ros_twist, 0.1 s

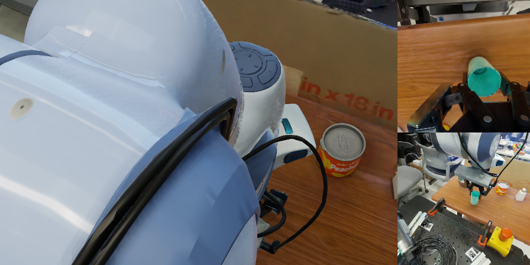R 453 9 57, 0 0 -100, 0 100 0, 50. Camera 107 -126 900, 44 24 -86, 48 -88 0

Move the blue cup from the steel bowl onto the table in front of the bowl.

twist: {linear: {x: -0.002, y: 0.003, z: 0.003}, angular: {x: 0.04, y: 0.01, z: -0.03}}
gripper: {position: 0.088}
